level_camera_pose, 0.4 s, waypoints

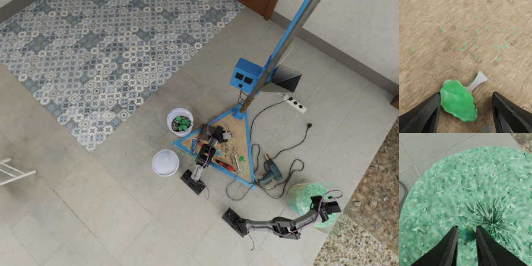R 855 1192 -185, 59 80 16, 29 -3 -96, 18. L 235 1344 324, 65 74 20, 21 8 -98, 52. Camera 1362, 0 97 26, 100 0 0
R714798204559580516529497404018 L559836331565574520521508402052

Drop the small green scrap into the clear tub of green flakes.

R716799205564574520530500405015 L563826324564575517518508402047
